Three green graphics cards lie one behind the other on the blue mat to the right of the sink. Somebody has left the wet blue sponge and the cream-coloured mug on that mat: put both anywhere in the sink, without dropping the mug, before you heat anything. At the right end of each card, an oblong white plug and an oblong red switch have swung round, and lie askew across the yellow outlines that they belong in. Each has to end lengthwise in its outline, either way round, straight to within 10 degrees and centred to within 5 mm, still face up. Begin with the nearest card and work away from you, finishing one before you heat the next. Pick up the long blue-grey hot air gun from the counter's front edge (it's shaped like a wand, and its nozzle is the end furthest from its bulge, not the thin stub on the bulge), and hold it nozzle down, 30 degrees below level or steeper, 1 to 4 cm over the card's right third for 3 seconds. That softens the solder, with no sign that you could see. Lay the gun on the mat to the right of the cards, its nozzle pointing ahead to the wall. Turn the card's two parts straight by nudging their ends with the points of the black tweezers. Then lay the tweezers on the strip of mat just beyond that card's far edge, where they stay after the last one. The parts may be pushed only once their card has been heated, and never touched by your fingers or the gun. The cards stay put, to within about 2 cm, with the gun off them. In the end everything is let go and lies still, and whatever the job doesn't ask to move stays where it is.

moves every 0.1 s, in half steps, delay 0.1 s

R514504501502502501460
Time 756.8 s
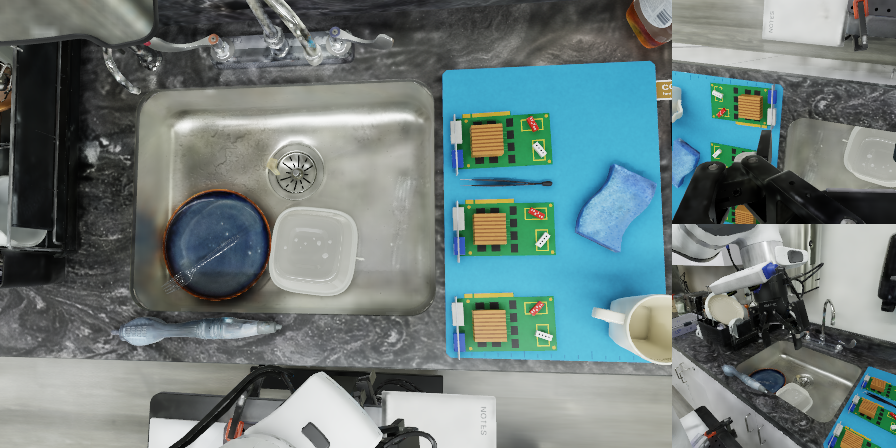C581 R488642208524597496403523494088e447578094

R529510503503502503460
R556518505507504504460
R580526509510506503473
R589530508510504503489
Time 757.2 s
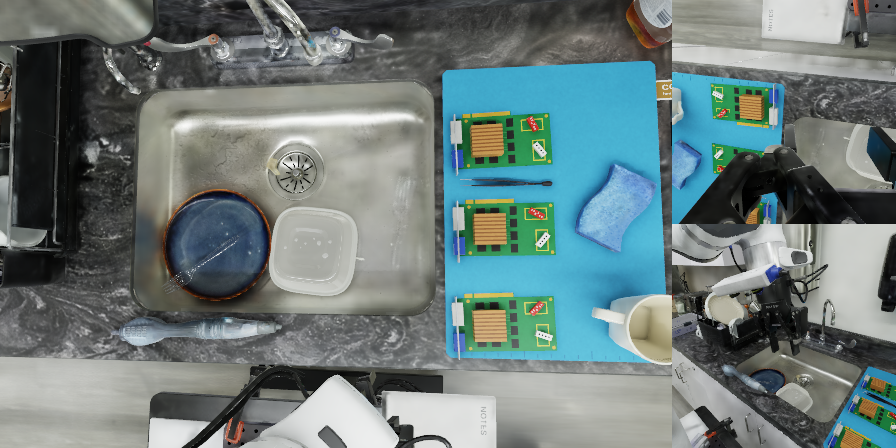C581 R491643208522598497402522496052e447578094

R595534508509504502500
R598534510509504502500
R600536510509506502500
R583528509507504501500
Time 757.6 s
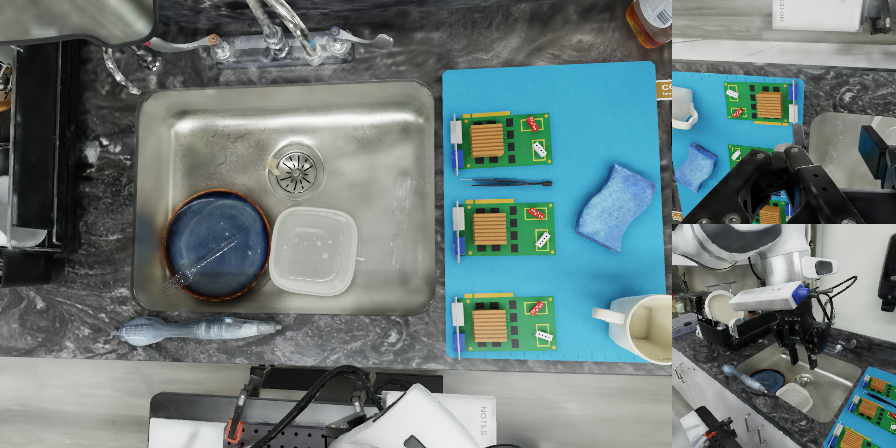C581 R504647209519598502402519501045e448577096

R585528507507504501500
R588526510510504500500
R598528510510504500500
R585522507507502501500
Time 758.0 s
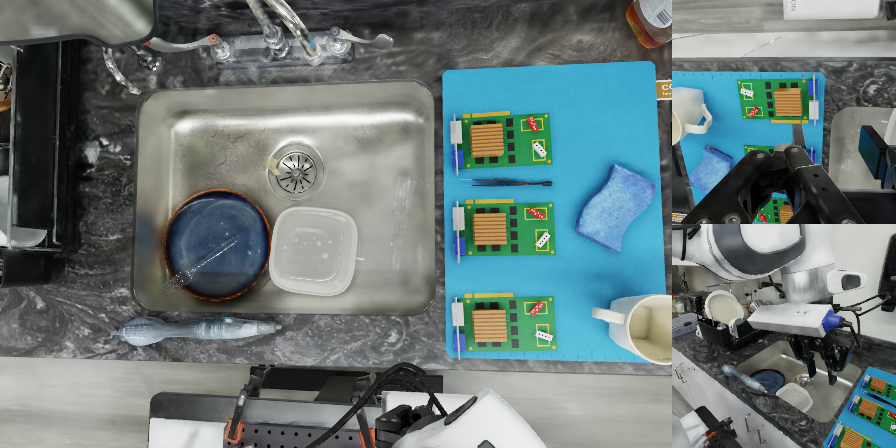C581 R515652211517598507402517506045e450575099

R590522507507504501500
R595520511507504501500
R606522512507504501500
R590518510506504499500
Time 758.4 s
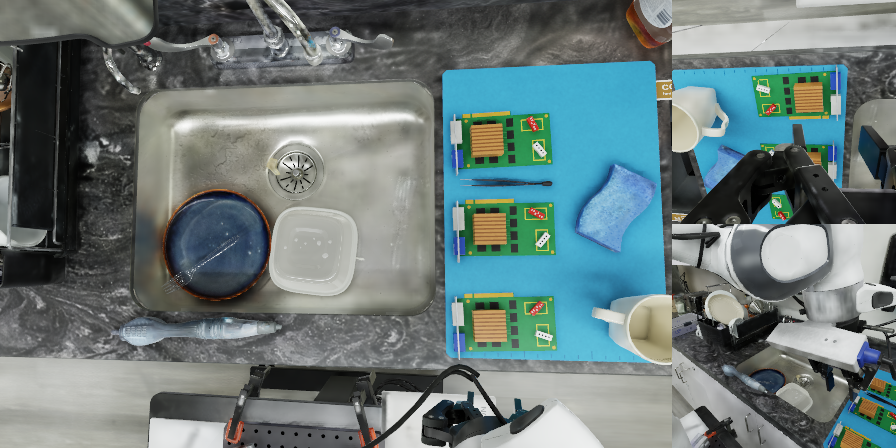C581 R526656211515598512401514509045e453573103

R592520511506504499500
R591520515507504501500
R598522519510504503500
R581518518509504505500
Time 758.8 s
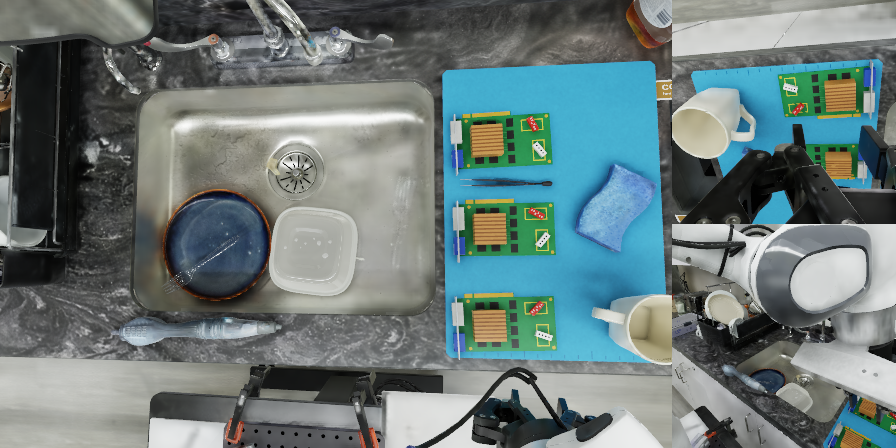C581 R538660211515598515402513513045e456570109

R584520520509504505500
R587520523509504505500
R596524525509504505500
R584520520507504504500
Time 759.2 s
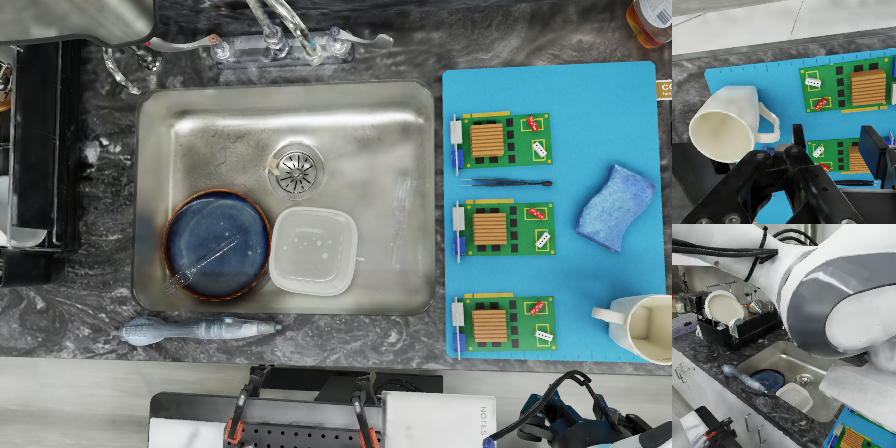C581 R550664212512597520402509517045e461568116

R588520518506504502500
R592520521507504501500
R602522521509506502500
R590518517506504499500
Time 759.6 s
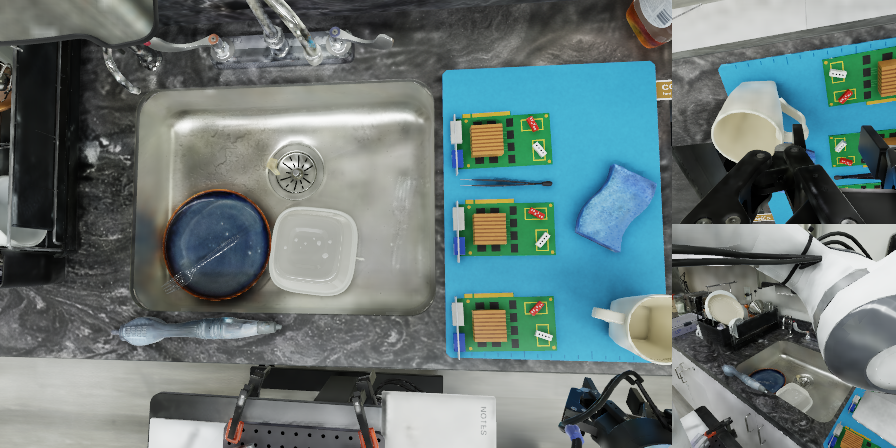C581 R560668214509596525402504520045e467567126

R594520515504504498500
R597520520504506498500
R604524521507506498500
R595518514499504494500
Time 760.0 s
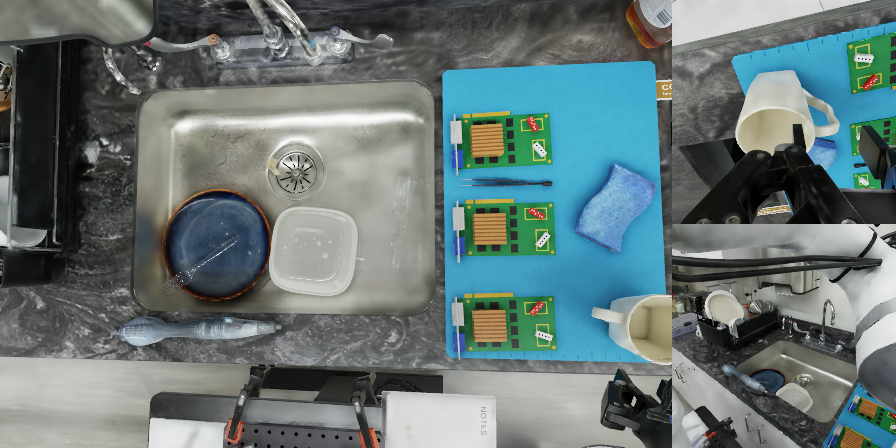C581 R571671216506594533403498524045e470566141

R589520514491502492500
R576524518489502494500
R566526521494500498500
R557524516
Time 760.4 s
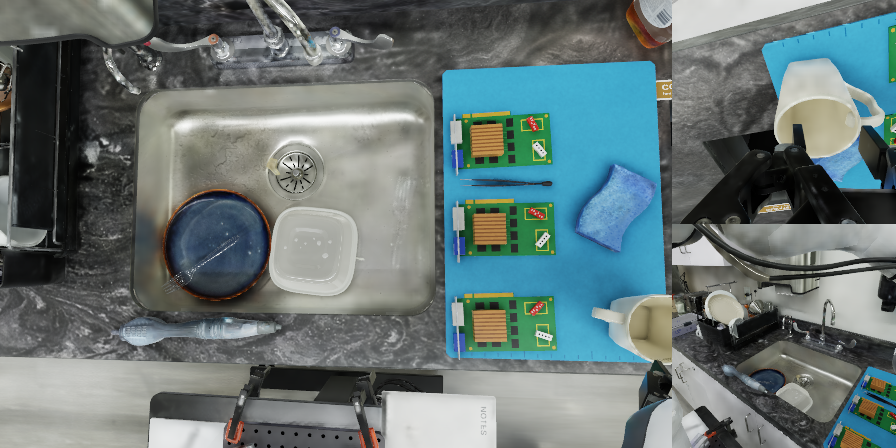C581 R582674218509594533404501526045e470569164

R548516514
R539508512503498503500
R531502515
R526502516
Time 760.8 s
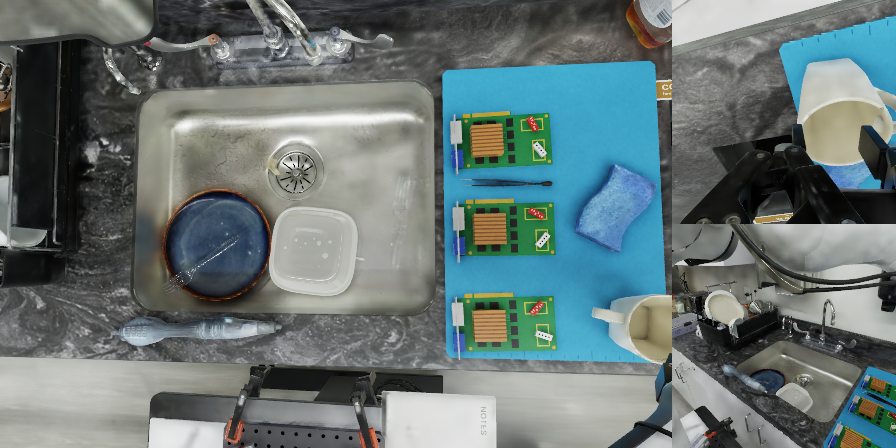C581 R588678219509595531404501527045e473574174

R524502518
R524504518
R524506518
R521506515
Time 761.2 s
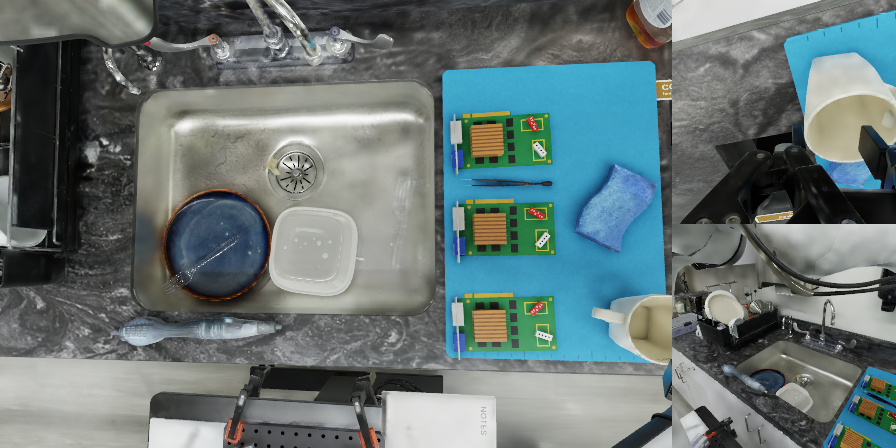C581 R590679220509594532404500527045e474576176

R517504511
R514500509
R511498509
R509496508
